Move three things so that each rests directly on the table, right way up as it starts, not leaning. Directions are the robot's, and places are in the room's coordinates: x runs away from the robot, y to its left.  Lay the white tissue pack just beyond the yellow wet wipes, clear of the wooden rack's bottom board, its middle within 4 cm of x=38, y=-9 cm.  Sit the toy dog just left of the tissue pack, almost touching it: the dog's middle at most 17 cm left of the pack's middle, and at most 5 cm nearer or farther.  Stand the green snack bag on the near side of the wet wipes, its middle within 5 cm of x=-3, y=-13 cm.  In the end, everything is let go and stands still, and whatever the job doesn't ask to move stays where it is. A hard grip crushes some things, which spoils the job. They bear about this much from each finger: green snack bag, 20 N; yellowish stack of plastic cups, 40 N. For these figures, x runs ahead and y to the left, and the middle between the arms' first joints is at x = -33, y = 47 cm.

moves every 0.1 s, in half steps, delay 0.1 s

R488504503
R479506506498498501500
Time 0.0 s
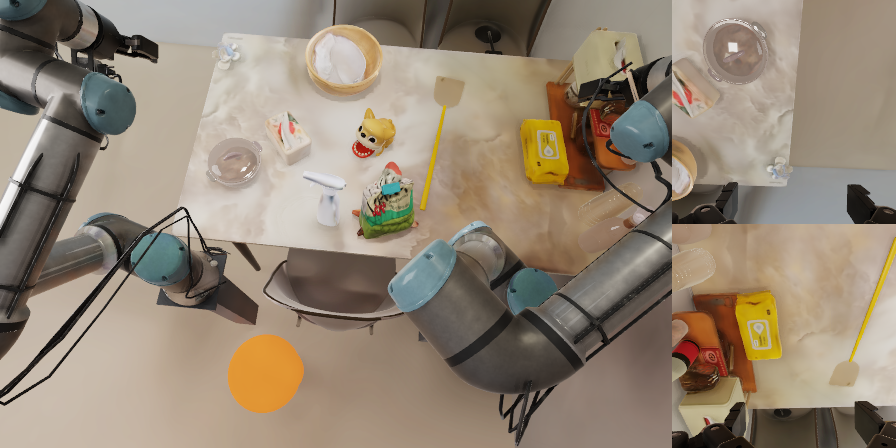C569 R635661381509587549401502514088 L392661407503588548400500507087

R445516512496494499500
R416524520493490498500
R376538531489486499500
R343548539487482497500
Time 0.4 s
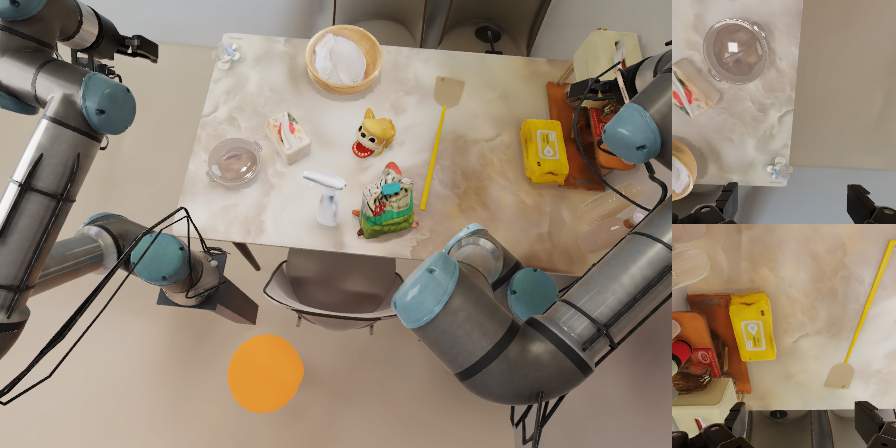C569 R628662383508588547401503511088 L392661407503588548400500507087

R317556544485480498500
R300562548485478498500
R292566551484478496500
R288568550484476496500
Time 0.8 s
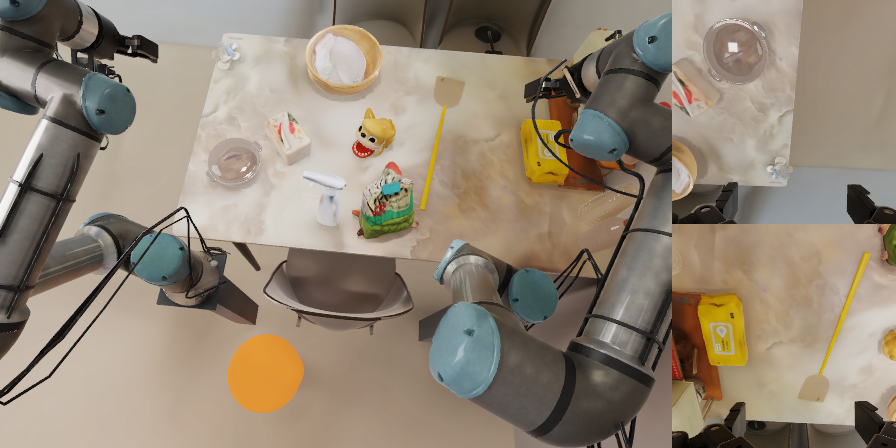C569 R606669389505591542400504502088 L392661407503588548400500507087

R286570550484476496500
R286572550482476496500
R284570553484476496500
R284572553482476496500
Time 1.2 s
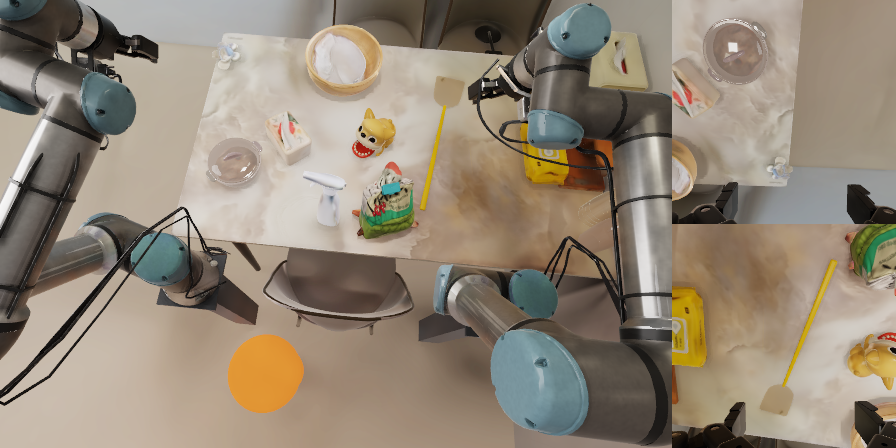C569 R581678395502593536400505492088 L392661407503588548400500507087

R286574552484476496500
R286576552482476496500
R288578552482476496500
R288580552482476496500
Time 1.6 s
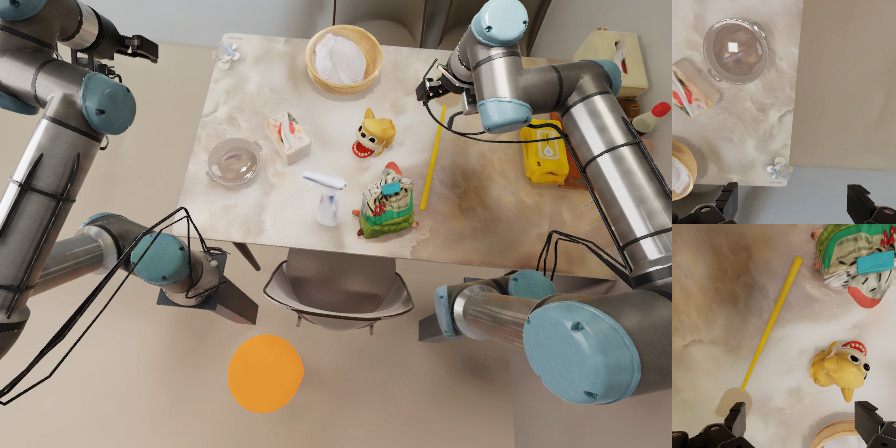C569 R555687401500596529402506482088 L392661407503588548400500507087

R288582552482476496500
R288584552484476496500
R288584552484476496500
R288584552484476496500
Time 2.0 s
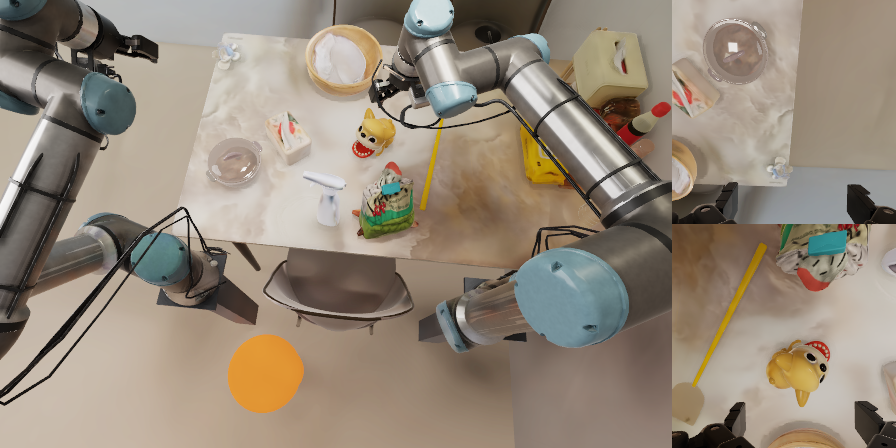C569 R530696408499598522404505471088 L392661407503588548400500507087

R290584551482476496500
R290586551482476496500
R290586551482476496500
R290586551482476496500
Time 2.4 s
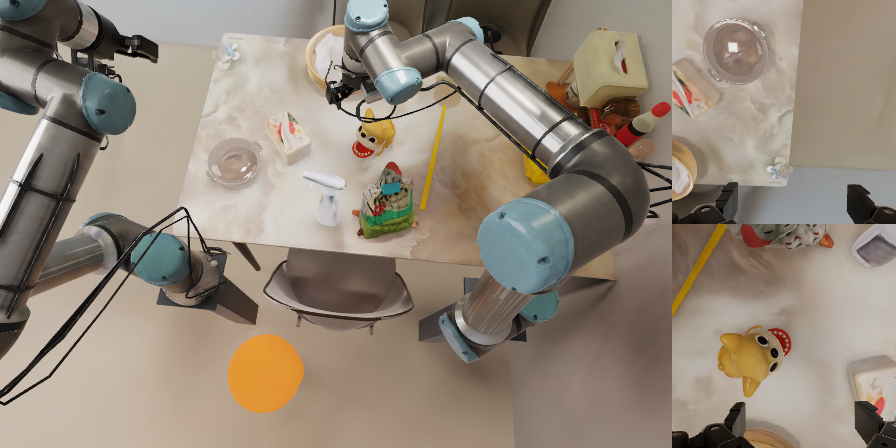C569 R505706415499599515408505462088 L392661407503588548400500507087

R292590551482476496500
R294596550482474496500
R306612547483476498500
R319628543483476498500
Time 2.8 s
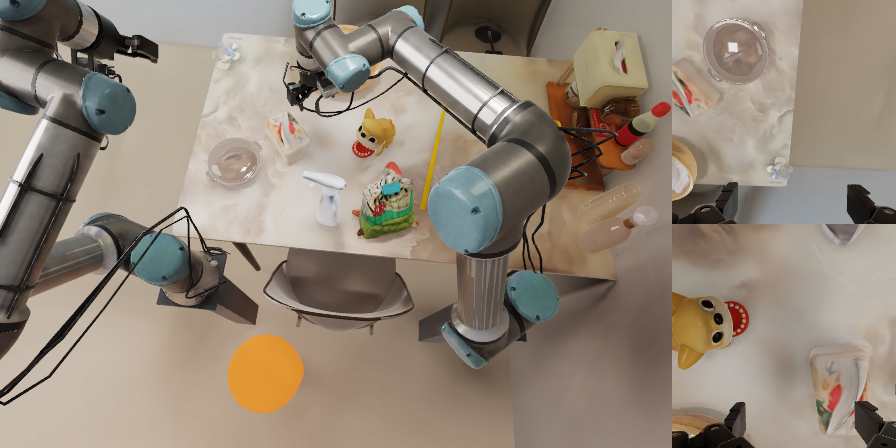C569 R480717421499600508412503452088 L392661407503588548400500507087

R350634535485478498500
R380636530487482497500
R418616519491488498500
R447594512494492500500
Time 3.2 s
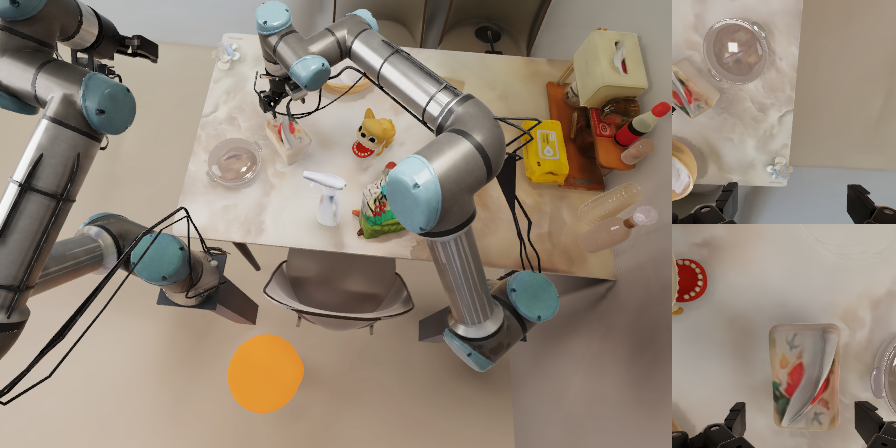C569 R463732426499600502417500445088 L392661407503588548400500507087

R470564506
R484540502
R490522501
R494512500
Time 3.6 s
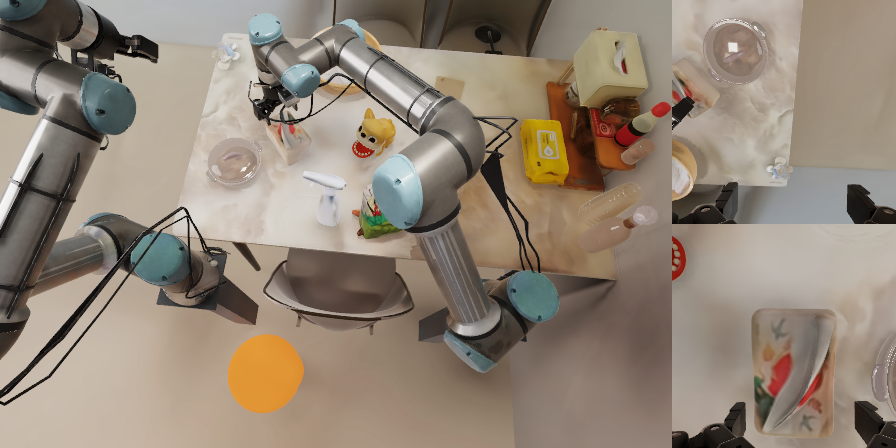C569 R460739426499600500418500443088 L392661407503588548400500507087

R496506499
R498504501
hold
hold
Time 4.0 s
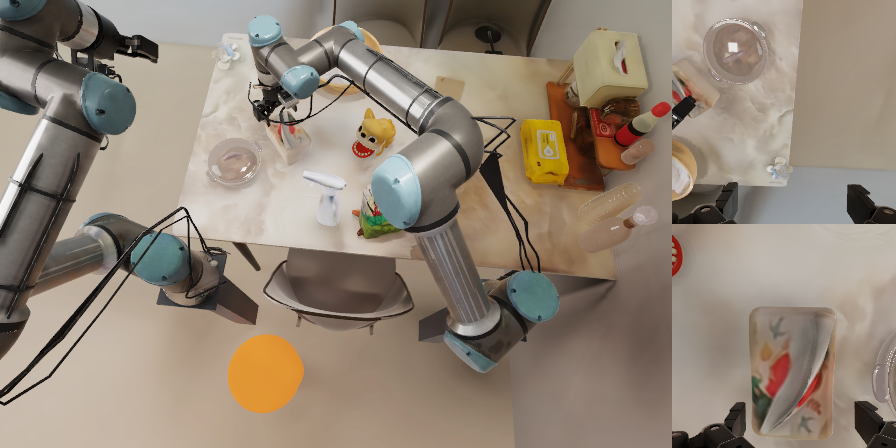C569 R459740426499600500418499443088 L392661407503588548400500507087

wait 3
R499510502
R498522507
R497548513
R496572518500502500500
R498576515
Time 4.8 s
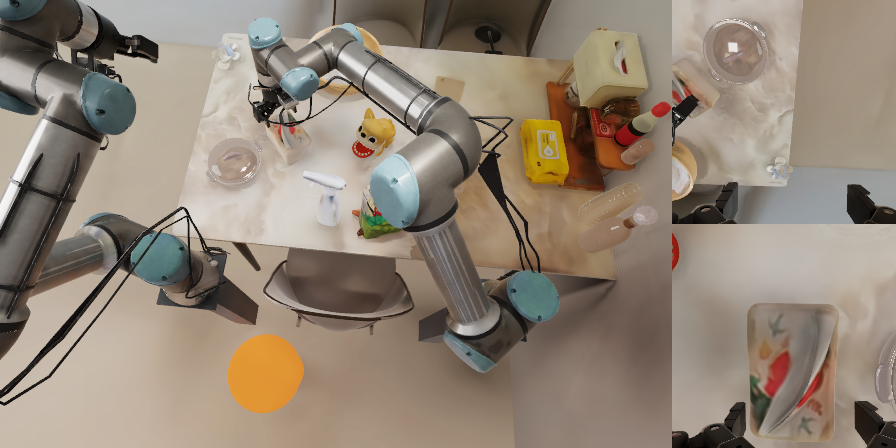C569 R459744427499600500418499443088 L392661407503588548400500507087

R501576510
R502562506
R503550503
R502534501
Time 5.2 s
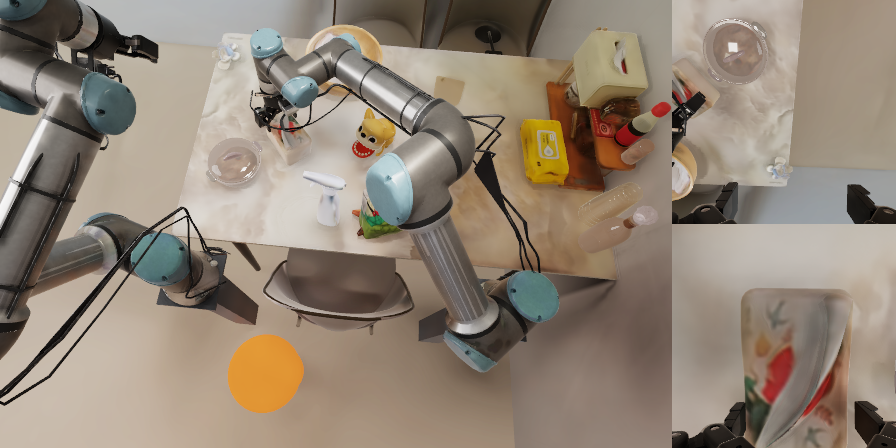C569 R458752429499600500417499444088 L392661407503588548400500507087

R502522499
R504516499
R504510499
R504506499
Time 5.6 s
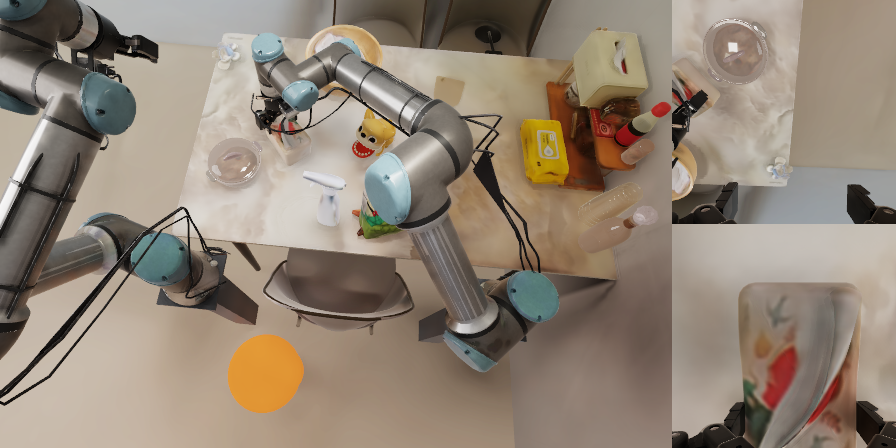C569 R458755429499600500417499444088 L392661407503588548400500507087

hold
R502500499499502498482
R500498500500502500482
R500498500500500500482
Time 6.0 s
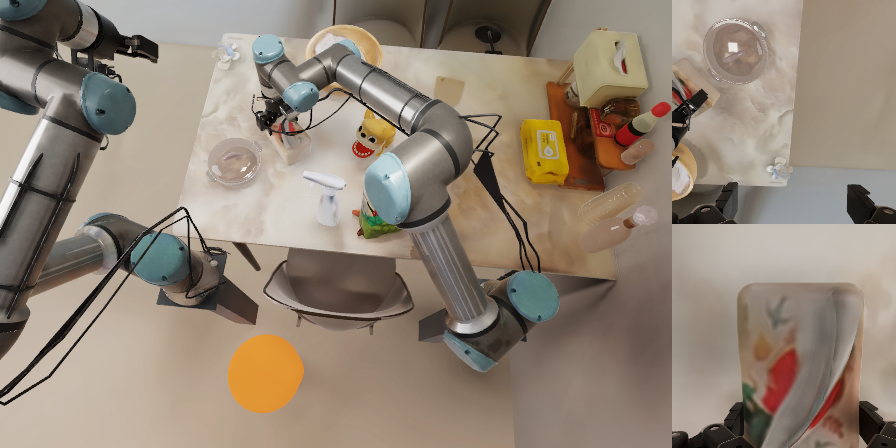C569 R459755428499600500417499444088 L392661407503588548400500507087

R499496502
R498488501500500500489
R500480500500500500489
R500458500500500500489
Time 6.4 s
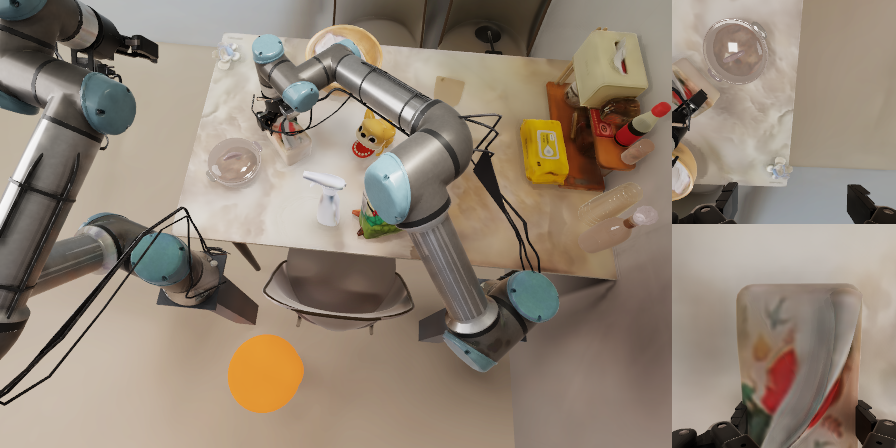C569 R459755428500600500417499444081 L392661407503588548400500507087

R498438501
R499430502
R497430503
R497448503
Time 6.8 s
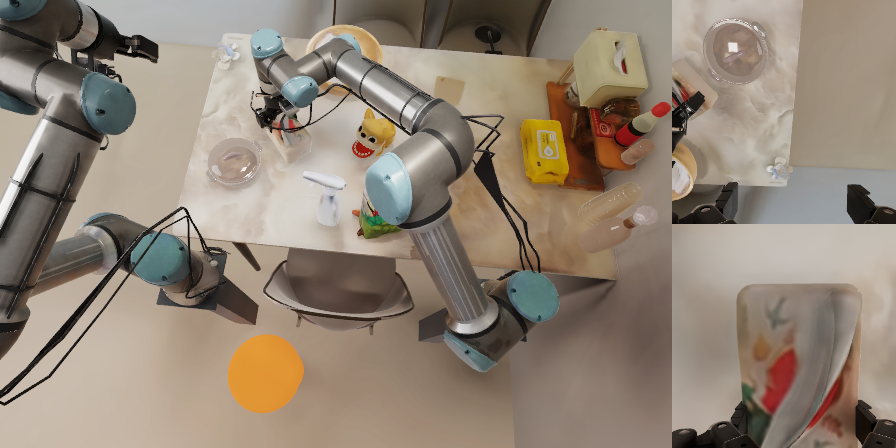C569 R459750428500600499417499444081 L392661407503588548400500507087

R499464502
R499476502
R499482502
R499486502
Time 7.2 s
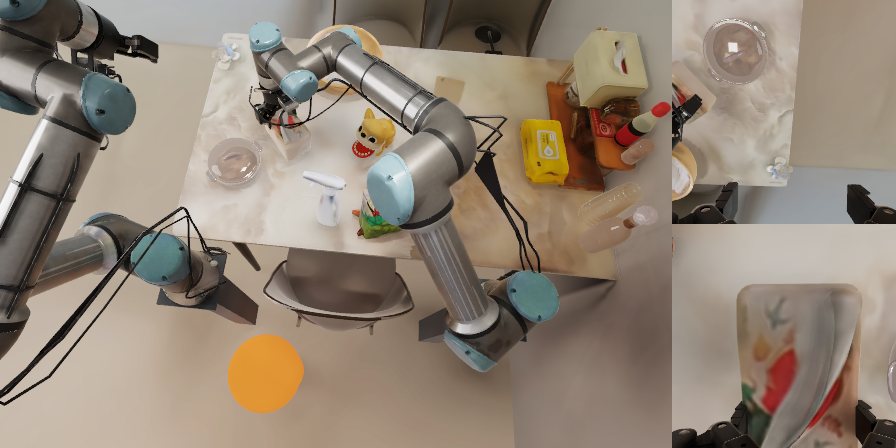C569 R459747428500600499417499444081 L392661407503588548400500507087

R497486503
R497488503
R499492502
R498496501
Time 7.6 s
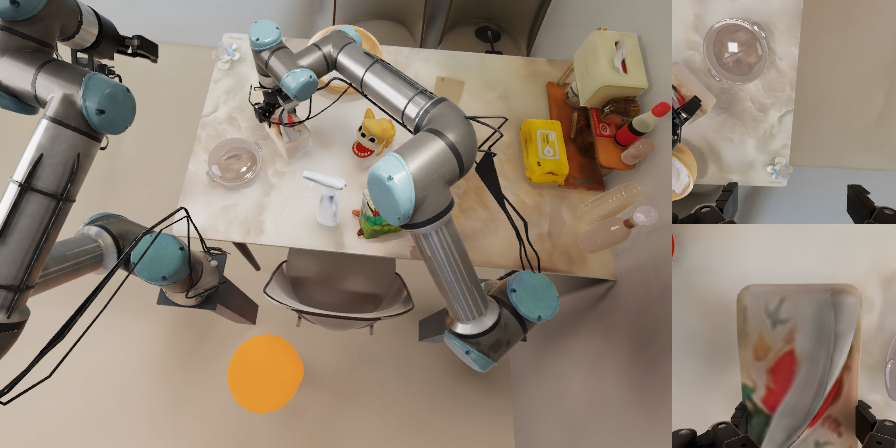C569 R459745429500600500417499444081 L392661407503588548400500507087

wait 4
R507494504
R512486507
R532462520
R550440534
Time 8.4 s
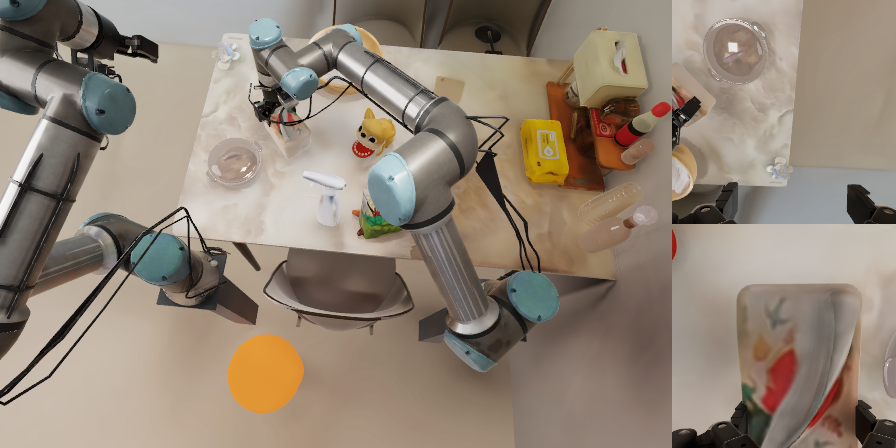C569 R460744429499600500417499444081 L392661407503588548400500507087

R580414551
R604394564500502500490
R631386573500504500490
R651384578500506500490
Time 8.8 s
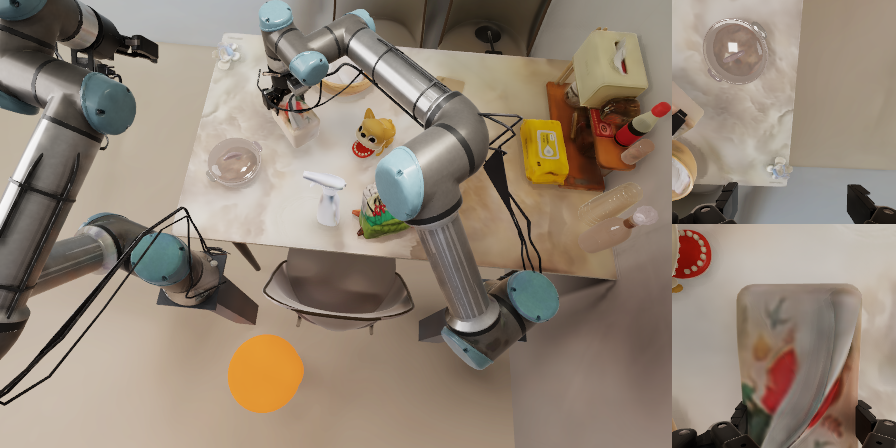C569 R469733436499600500417499444081 L392661407503588548400500507087

R670396579500510500490
R682408580500512500490
R693430575500514500490
R703446571499516498490
